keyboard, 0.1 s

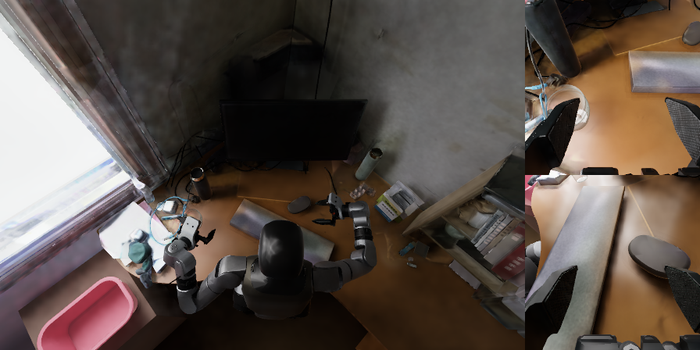R 235 1055 393, -86 48 14, 28 23 93, 82. L -197 988 317, 39 57 72, 89 -2 -46, 82. Camera 1164, 1 88 47, 100 -2 0

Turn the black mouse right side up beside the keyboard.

R> a8 f2 w5 i1 q4 l3
